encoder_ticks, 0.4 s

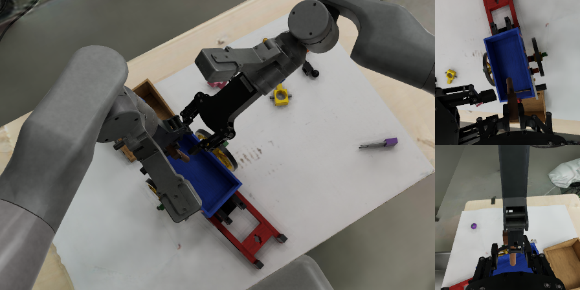R joints 68 50 -77 -86 56 12 59, 436 -33 283, -5 88 -47, 100 3 -5, 38. L joints -114 15 119 -77 -20 -38 -59, 441 5 279, -4 -23 -97, -2 97 -23, 12. Camera 189 64 1038, 27 -16 -95, -51 -86 0
2827,2620,1167,1070,2682,2188,2716,38,754,2215,3407,1172,1826,1612,1378,12

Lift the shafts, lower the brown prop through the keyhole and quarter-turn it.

2806,2663,1168,1069,2681,2121,2751,26,729,2219,3399,1165,1795,1610,1353,0
